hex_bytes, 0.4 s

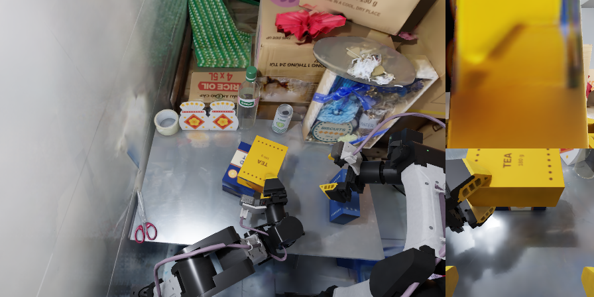R 288 648 274, -68 67 30, 42 1 91, 94. L 132 732 281, -11 3 99, -2 -100 3, 56. Camera 866, -1 88 48, 100 1 0

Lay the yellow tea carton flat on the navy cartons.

8008008008027FA8040008008037FF800800800848
